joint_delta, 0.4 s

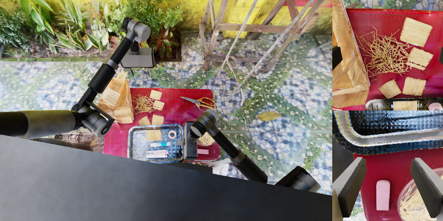R joints 116 -90 -142 -88 21 103 -43, 319 -59 84, 1 1 -100, 99 12 1, 37. L joints -118 -103 113 -78 0 108 -36, 634 237 193, 1 0 -100, 18 -98 0, 82. Torso joints 479. Base. Head 10 66. Camera 145 14 880, 40 7 -91, 17 -98 0

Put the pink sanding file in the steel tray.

R465596524455523461482501 B500500499
